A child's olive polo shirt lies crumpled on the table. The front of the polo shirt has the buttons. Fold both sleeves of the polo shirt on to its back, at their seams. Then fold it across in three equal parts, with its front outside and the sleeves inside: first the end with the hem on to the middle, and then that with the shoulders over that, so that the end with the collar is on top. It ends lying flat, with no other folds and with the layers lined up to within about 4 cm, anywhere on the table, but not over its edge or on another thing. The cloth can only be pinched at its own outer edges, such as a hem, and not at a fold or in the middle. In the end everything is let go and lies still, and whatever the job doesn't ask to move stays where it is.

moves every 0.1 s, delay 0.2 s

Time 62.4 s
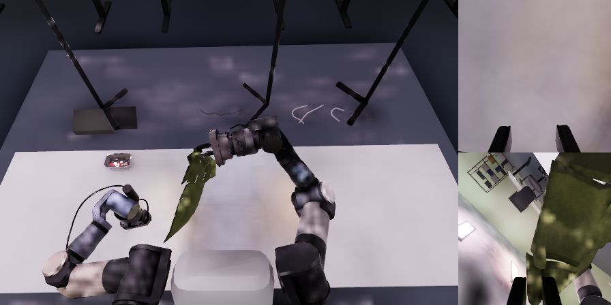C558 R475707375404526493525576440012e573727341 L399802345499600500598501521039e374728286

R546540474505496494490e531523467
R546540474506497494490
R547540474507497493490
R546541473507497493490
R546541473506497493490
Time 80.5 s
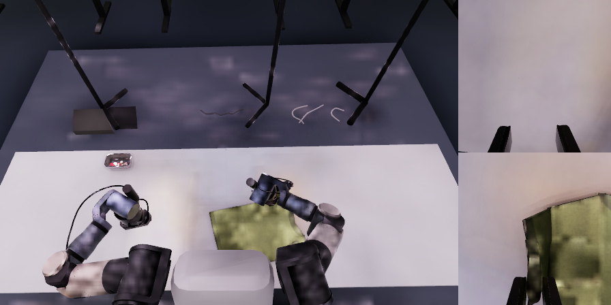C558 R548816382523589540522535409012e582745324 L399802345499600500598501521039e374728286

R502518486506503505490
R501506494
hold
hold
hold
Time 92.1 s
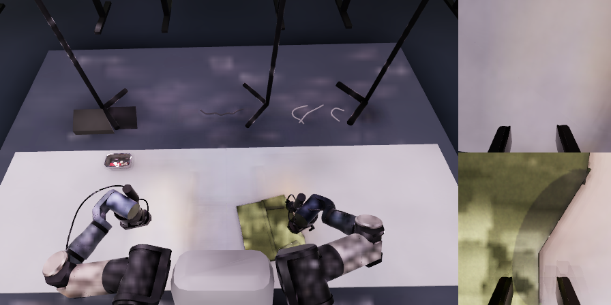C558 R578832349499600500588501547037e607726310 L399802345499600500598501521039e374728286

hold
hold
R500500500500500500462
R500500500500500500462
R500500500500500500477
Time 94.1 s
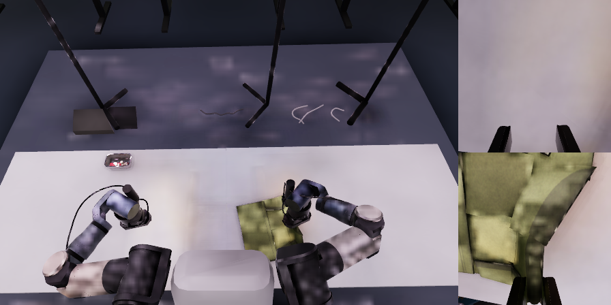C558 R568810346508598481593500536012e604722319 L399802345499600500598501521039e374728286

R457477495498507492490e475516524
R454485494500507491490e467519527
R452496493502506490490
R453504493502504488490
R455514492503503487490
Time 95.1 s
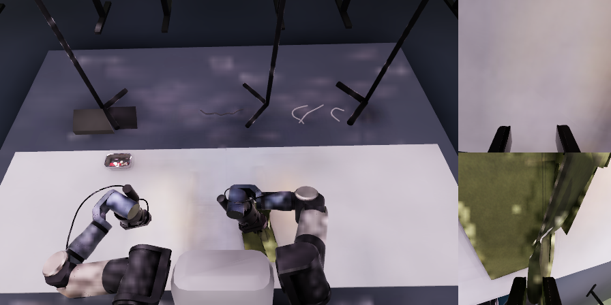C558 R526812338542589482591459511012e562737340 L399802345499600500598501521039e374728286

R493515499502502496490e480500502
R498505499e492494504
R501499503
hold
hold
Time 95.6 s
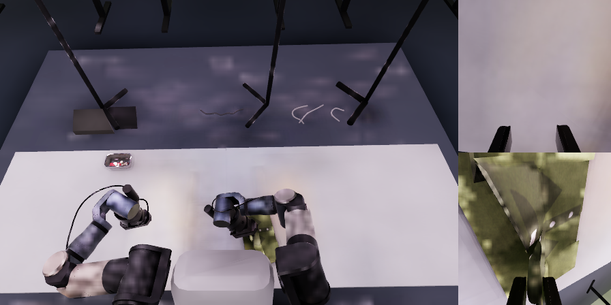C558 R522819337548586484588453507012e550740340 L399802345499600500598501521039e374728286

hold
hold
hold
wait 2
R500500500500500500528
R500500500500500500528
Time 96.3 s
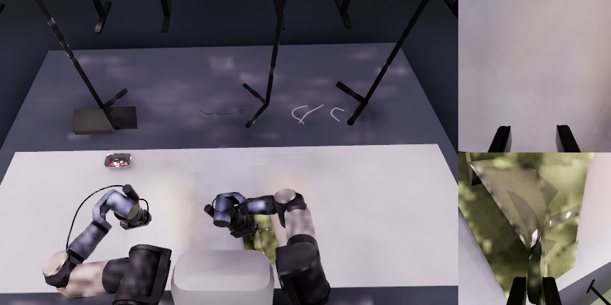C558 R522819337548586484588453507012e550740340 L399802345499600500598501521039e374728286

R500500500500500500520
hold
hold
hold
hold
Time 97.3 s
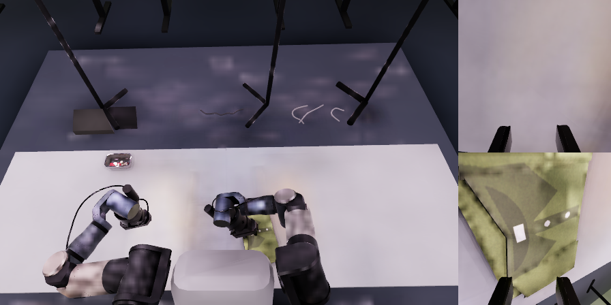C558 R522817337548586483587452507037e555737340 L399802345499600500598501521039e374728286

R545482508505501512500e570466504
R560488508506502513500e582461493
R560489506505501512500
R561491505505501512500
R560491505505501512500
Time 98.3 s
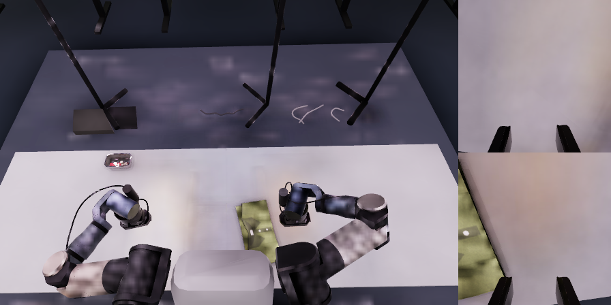C558 R573803346508600497600492500037e608705318 L399802345499600500598501521039e374728286

R530497502502502505500
R512498501502501503500
R505499500
hold
hold
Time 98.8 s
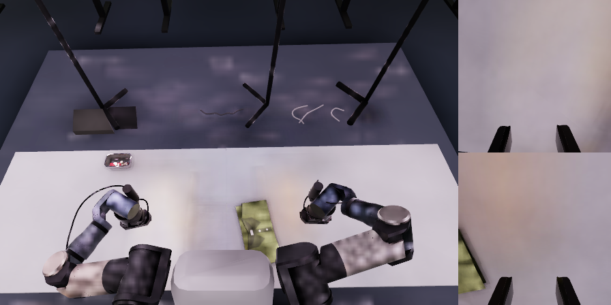C558 R587801347500600501600500497037e613696306 L399802345499600500598501521039e374728286

hold
hold
hold
hold
hold
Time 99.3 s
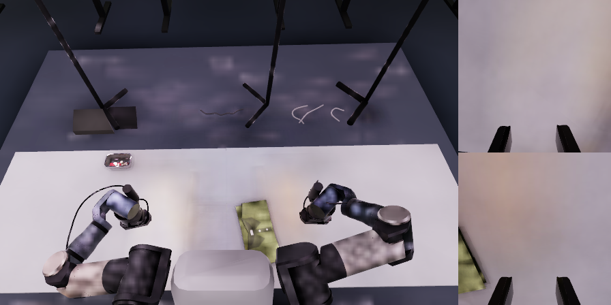C558 R586802347500600501600500497037e613696306 L399802345499600500598501521039e374728286

hold
hold
hold
hold
hold
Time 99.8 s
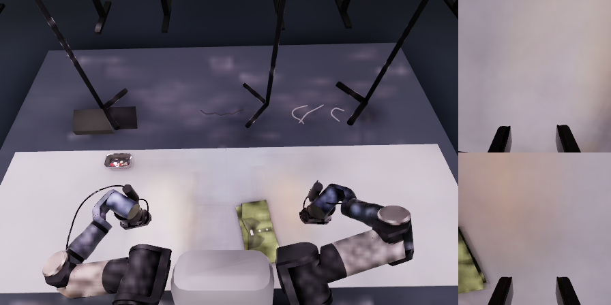C558 R586802347500600501600500497037e613696306 L399802345499600500598501521039e374728286

hold
hold
hold
hold
hold
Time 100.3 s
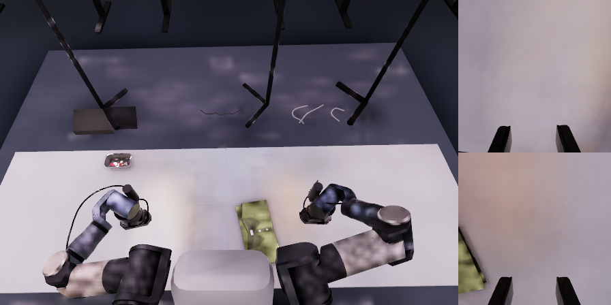C558 R586802347500600501600500497037e613696306 L399802345499600500598501521039e374728286

done
